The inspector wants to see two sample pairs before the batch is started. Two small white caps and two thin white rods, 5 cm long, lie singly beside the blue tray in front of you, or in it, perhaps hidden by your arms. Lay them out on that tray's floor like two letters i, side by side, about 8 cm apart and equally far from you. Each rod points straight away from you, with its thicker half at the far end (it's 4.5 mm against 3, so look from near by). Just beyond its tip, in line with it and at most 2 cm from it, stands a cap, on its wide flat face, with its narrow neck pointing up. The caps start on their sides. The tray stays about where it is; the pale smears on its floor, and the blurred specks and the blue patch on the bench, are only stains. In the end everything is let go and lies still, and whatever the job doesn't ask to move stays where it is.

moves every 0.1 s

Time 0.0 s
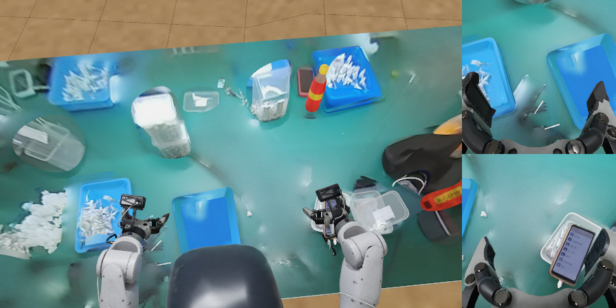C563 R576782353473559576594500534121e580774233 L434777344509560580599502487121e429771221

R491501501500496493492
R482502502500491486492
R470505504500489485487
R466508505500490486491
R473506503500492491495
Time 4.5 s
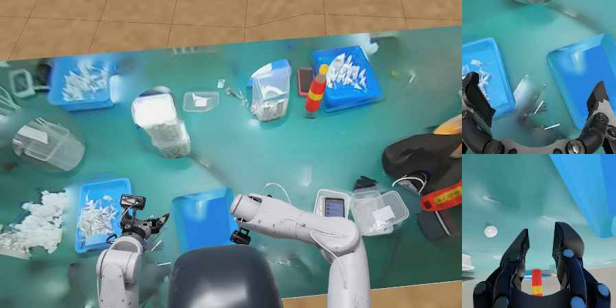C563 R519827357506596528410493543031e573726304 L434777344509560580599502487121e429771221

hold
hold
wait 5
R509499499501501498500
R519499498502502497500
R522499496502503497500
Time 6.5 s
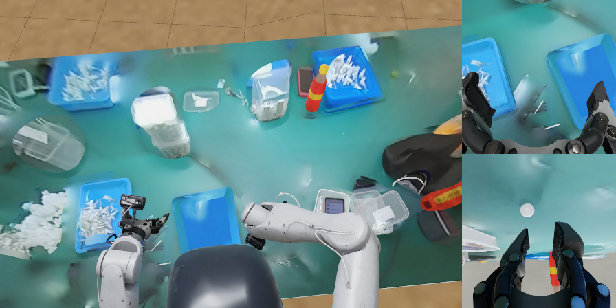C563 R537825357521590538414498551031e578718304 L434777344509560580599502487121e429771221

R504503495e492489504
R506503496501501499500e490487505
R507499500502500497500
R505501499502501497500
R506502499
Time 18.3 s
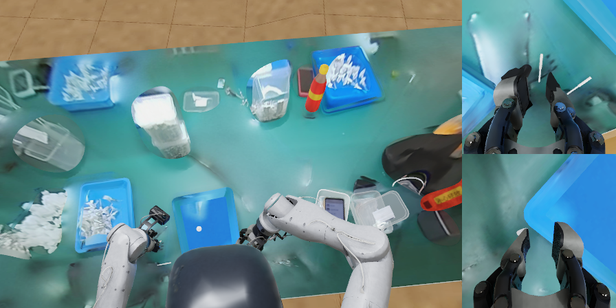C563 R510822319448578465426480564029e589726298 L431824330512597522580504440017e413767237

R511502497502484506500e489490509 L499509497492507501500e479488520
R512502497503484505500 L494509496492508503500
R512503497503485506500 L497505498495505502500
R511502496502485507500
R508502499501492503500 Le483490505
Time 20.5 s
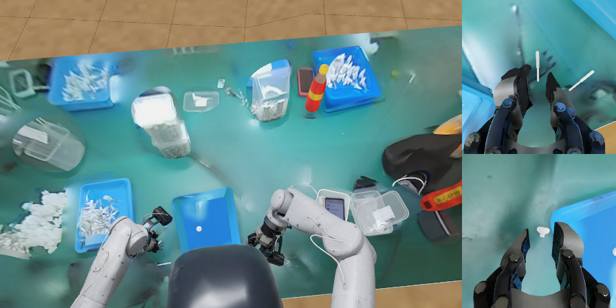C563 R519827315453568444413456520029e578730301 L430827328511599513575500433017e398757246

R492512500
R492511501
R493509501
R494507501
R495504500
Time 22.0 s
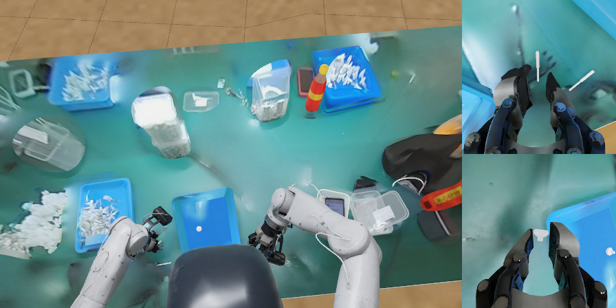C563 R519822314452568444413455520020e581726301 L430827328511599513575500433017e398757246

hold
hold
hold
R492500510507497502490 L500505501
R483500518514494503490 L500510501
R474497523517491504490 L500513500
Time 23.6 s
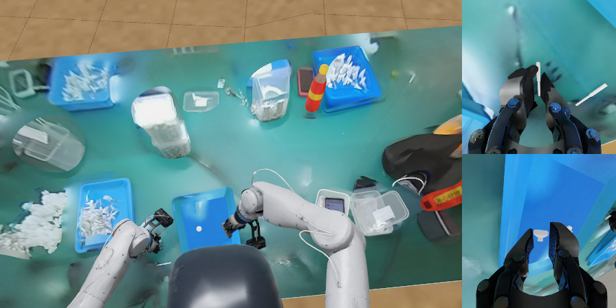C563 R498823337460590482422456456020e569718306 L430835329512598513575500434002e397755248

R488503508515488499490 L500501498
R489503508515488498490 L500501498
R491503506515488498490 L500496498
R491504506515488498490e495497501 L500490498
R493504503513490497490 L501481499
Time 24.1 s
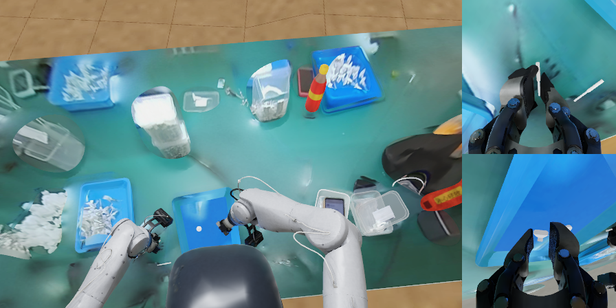C563 R494825342465594500432475431019e566716307 L430832329512598513575500434002e395754248

R493504501510492498490 L501477500e489490503
R494503500507493498490 L500478501e488488504
R497502501505495499490 L499483501
R496504502509493498490 L500492500
R496507503513490496490 L501497500
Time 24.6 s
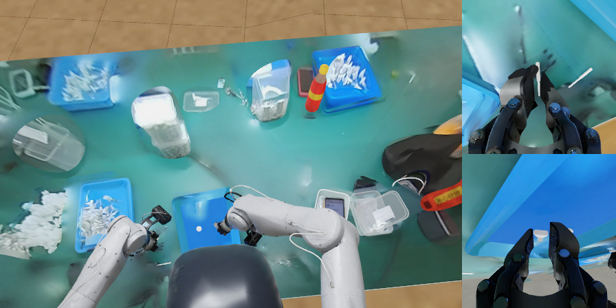C563 R493828343468594511441490420019e563715307 L430825329512598513575500434002e392750249

R494508500513489495490 Le495493505
R495507500511490495490 Le494491506
R497506499509492496490e479490501
R497506499505496498490e480490501
R499506500502497498490
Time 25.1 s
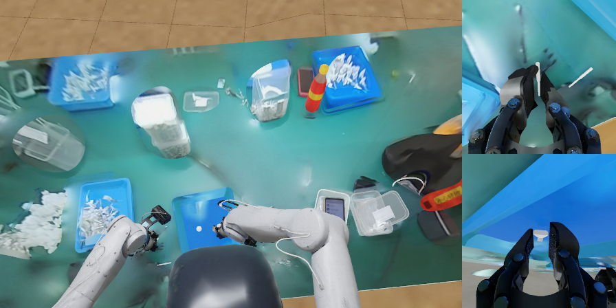C563 R492831344472593522451506413019e556712307 L430825329512598513575500434002e390748250

R499506501
R499505500 Le496493505
R498504498e492498500 Le496493505
R498501498e492496500
R498501499
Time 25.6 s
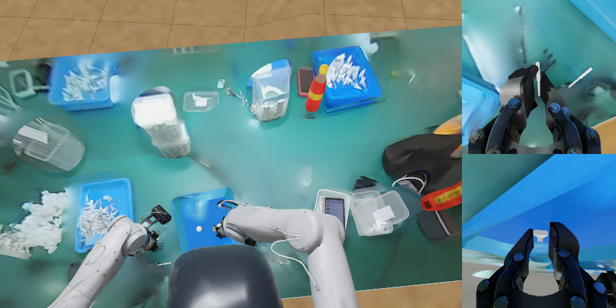C563 R492832344472593522452506413019e553712307 L430825329512598513575500434002e389747251

R498501499
R498501499
R498501498
R498501498
R499501499
R499501499
R498501498
R498501498
R498501499
R498500499
R499500498500500500514
R499500498500500500512
R498499498500500500510 L514500501499497500499
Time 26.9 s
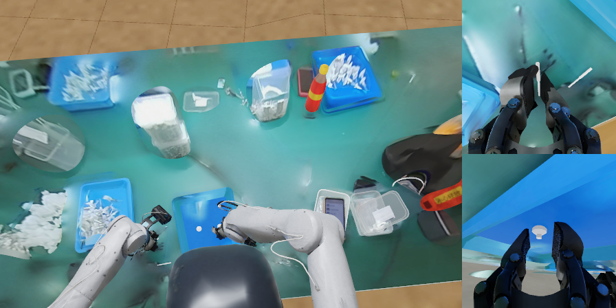C563 R492833344472593522452506413029e553712307 L430825329512598513575500434002e389747251

R499498500 L527500502499493500499
R500491500 L539500502500494500499
R502485499498499501500e500483501 L539499502500495500499e515506515
R504481501e502479501 L541498502500496499499e515504517
R504487503 L525498502
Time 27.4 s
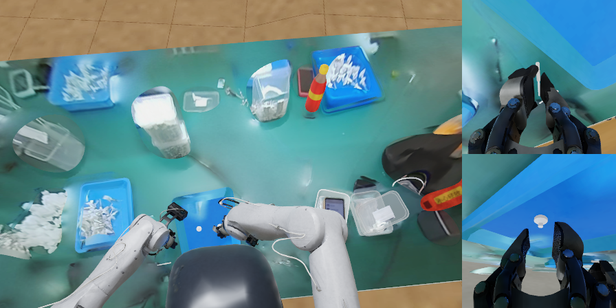C563 R493828344471594521453505412030e554707308 L446824330510599514582500443002e396750257

R513485499497500500510 L525499500500497500499
R524482496495500500510 L529500501500494501499
R529479500495500500506 L536500500499495500499e517503516
R531482499495500501508 L531500500499495500499e514499516
R535485499495500501508 L527499501500496500499
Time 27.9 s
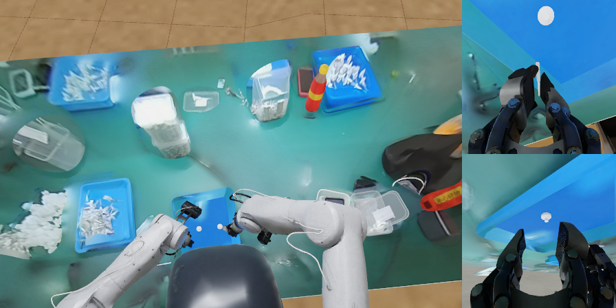C563 R502820342470595513454498411041e562698308 L459824330508599514587500451002e403752263

R537487499495500500505 L527500500500496500499
R535485499495500500505 L525501500500495500499
R534482498495500501500 L524501501500494500499e514499513
R530484499496500501500 L521501500500495500499e511496514
R524484500495500500500 L520501502500494501499
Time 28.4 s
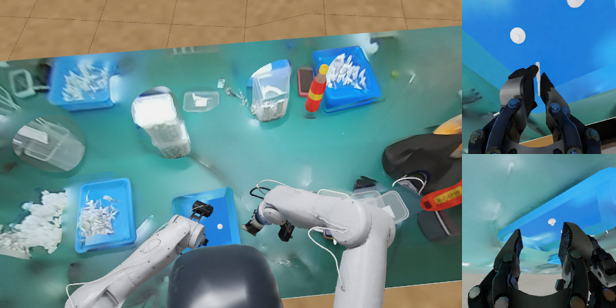C563 R519813341469595504455489411049e574690305 L471824331507599515592500460002e410753268

R520482499493499500500 L523502501500492501499
R512487502496500501500 L524503501500492500499
R505495504 L521504500500493500499e516498511
Re495497500 L517504501500492500499e513496511
Re494496501 L515504502500492501499
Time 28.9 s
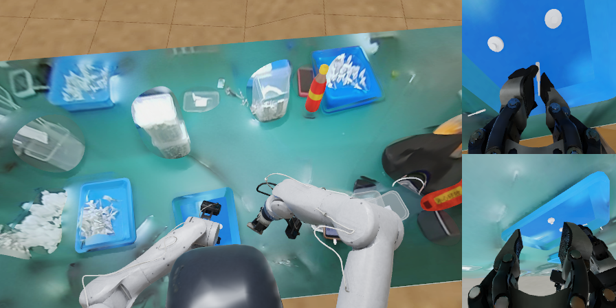C563 R524808340469595498456483412049e577687304 L482826332504599516597500476002e419753273

L514504502500492500499
L513505502500492500499
L511506502500492500499
L511507501500492500499
L509508501500491500499
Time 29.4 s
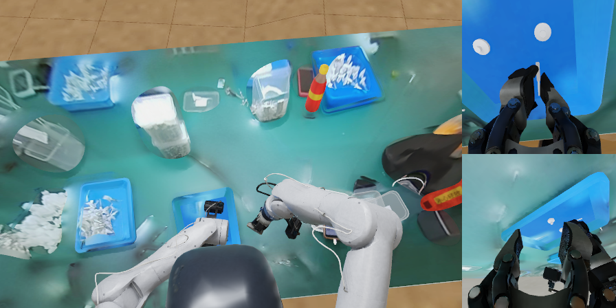C563 R524808340469595498456483412049e576687304 L487828333501599517600501491002e426755274

L508509501500491500499
L505506500500495500499
L504506500500496500499
L503507501500495500499
L504507500499495499499
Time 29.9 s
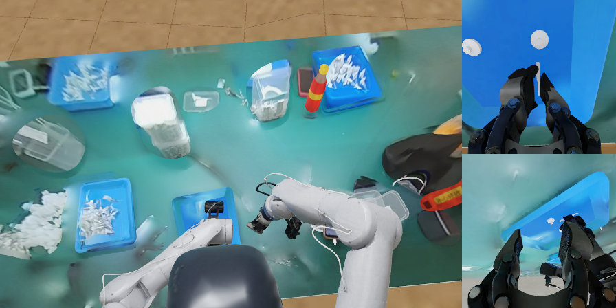C563 R524808340469595498456483412049e576687304 L489831334499598518600501501002e430756273

L503507501499497499499
L502507501
L502508500
L502506500e508506493
L501504499e506505494
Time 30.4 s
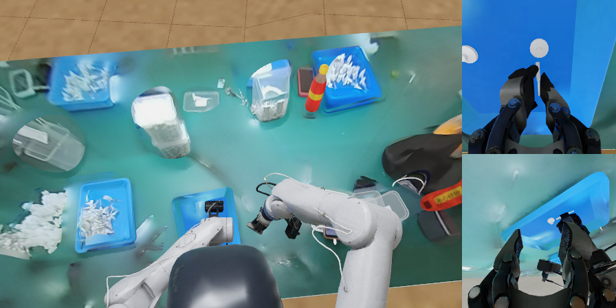C563 R524808340469595498456483412049e576687304 L490833336499598518600500503002e433757272

L502502497
L501502497
L501501498
L501501498
L501501498
L501501498
L501501498
L500501498
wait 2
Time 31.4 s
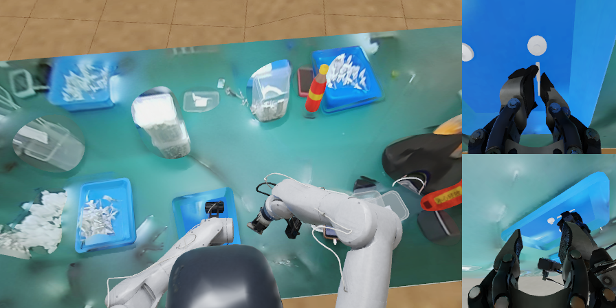C563 R524808340469595498456483412049e576687304 L490833335500599517600500503002e434758271

hold
hold
L500500500500499501514
L500500500500499501514
L501499501501500500511
L500498502
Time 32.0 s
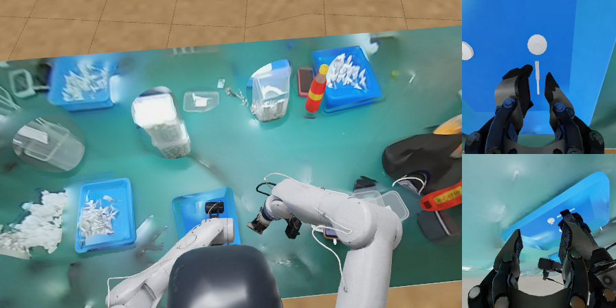C563 R524808340469595498456483412049e576687304 L490833335499599517600500504014e433758271

L495487499500503500500
L489477496499505501500
L479476495500509502500e473496500
L471482492500511502500e467496495
L468487488499510502500
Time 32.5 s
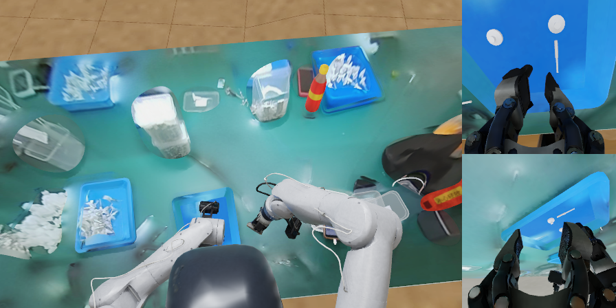C563 R524808340469595498456483412049e576687304 L481825331499599515600502491014e422756271

L467492487499511502500
L467495486499512502500
L473498488499509502500
L474500488499511502500e471486498
L471501486498515502500e467481498
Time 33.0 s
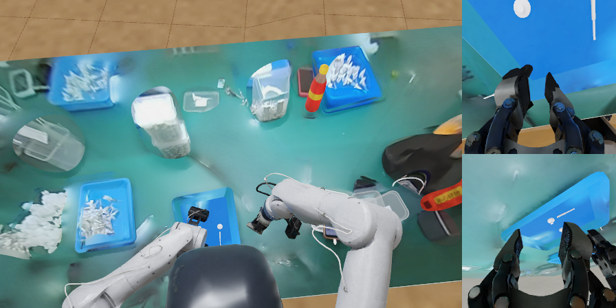C563 R524808340469595498456483412049e576687304 L467823324500599513595504470014e407752267

L466501489498516503500
L471500490498515502500
L476501491499515502500
L478502491499515502500e479482499
L481503491498516502500e482481502
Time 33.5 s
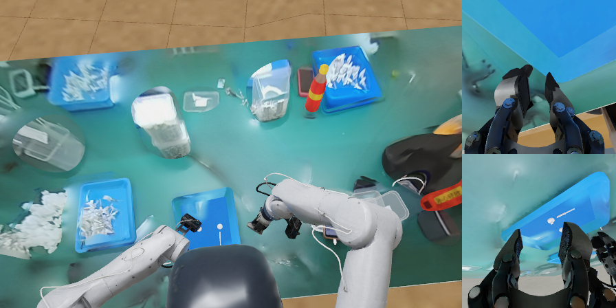C563 R524808340469595498456483412049e576687304 L455824318500600509583505444014e395744265

L480502495498516502500
L484502496498515501500
L485502495498515501500
L488501496499516501500
L488501497499516502500e492486505
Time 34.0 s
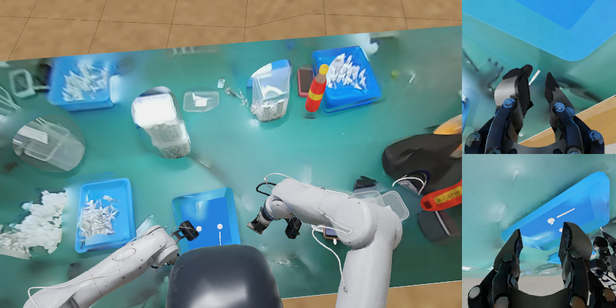C563 R524808340469595498456483412049e576687304 L448825315500600506563504422014e390739264

L489501497499515502500e493485506
L489501498498515501500
L489501497498516501500
L488502498499515501500
L492501500500509501500
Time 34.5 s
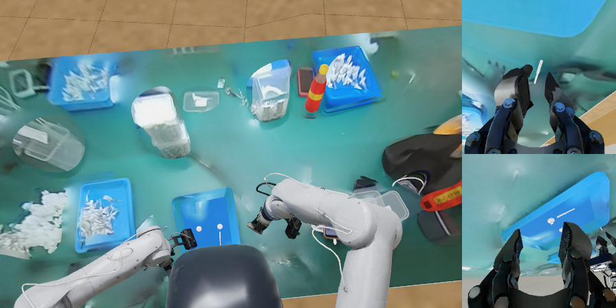C563 R524808340469595498456483412049e576687304 L444826313500600503541502409014e387734265

L494501500499508500500
L494501499499510500500
L491501499499509501500
L493501499499509501500
L493501500499509500500
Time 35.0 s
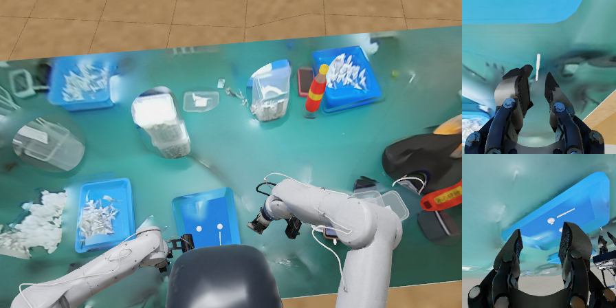C563 R524808340469595498456483412049e576687304 L441827312500600500524500403014e386733265

L492501499499509500500
L493501500500506501500
L497500501
hold
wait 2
L500505502
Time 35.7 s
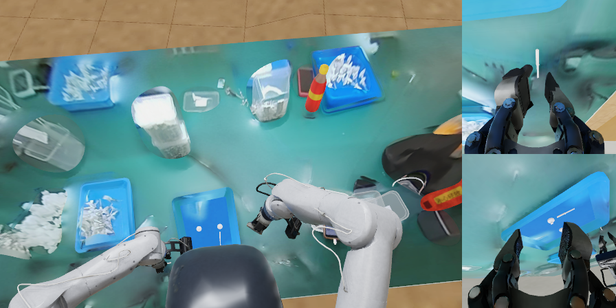C563 R524808340469595498456483412049e576687304 L439827312500600500518500402014e385732264

L500510501
L500513500
L500515498
L500513498
L500512498
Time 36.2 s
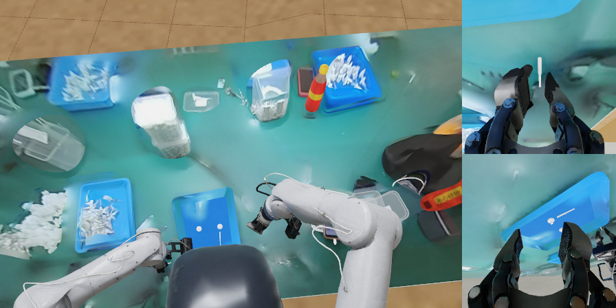C563 R524808340469595498456483412049e576687304 L439833312500600500517500402014e387734265

L501509499
L501506498
L501504498499500500494
L500504499499500500494
L500503499500500499488
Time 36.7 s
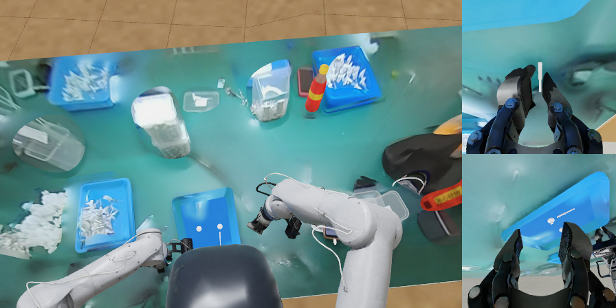C563 R524808340469595498456483412049e576687304 L439835313500600500517500402005e388735265

L501502498500500499492
L499501498
L499501498
L499496498
L500490498
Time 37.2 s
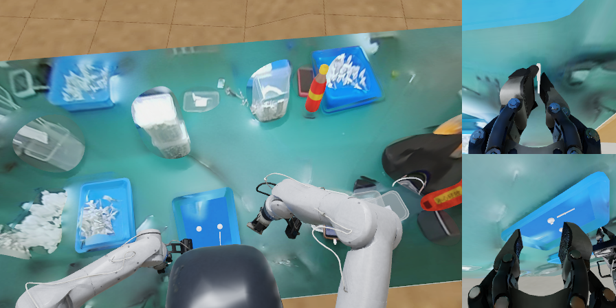C563 R524808340469595498456483412049e576687304 L439835312500600500517500401001e387735265

L500476500
L500464503
L500475504
L501491503
hold
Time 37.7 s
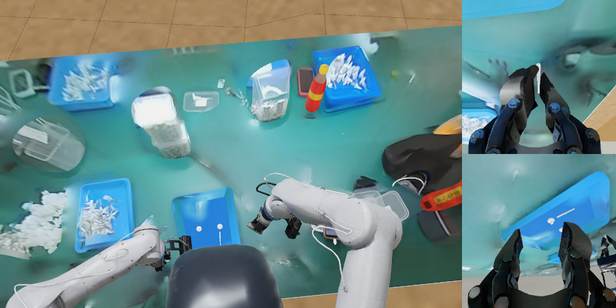C563 R524808340469595498456483412049e576687304 L439825312500600500517500401001e385731265

hold
L510500506500492500499
L519499513500485500499
L530498517500483500499
L532498518500482500499
L532498517500482499500
